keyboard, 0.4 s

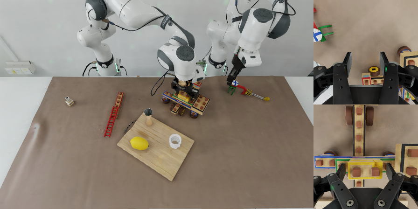R 157 773 622, 13 97 18, 85 -2 -53, 81. L 385 677 647, 0 100 0, -63 0 -78, 49. Camera 897, 0 81 59, 100 -1 0

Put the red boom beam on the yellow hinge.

R> a15 r41 s4 q1 x2
